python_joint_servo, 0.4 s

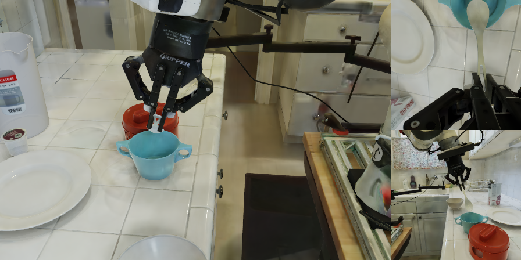R joints 19 -22 -6 -151 -6 147 -72, 460 108 175, 28 6 -96, -96 4 -28, 12. Camera 386 577 465, 3 -84 -55, -100 -3 0
arm.servo_j([0.338, -0.383, -0.108, -2.639, -0.098, 2.562, -1.249])
arm.gripper.move(0.012)

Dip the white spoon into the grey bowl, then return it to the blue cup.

arm.servo_j([0.307, -0.363, -0.073, -2.617, -0.124, 2.549, -1.212])
arm.gripper.move(0.000)
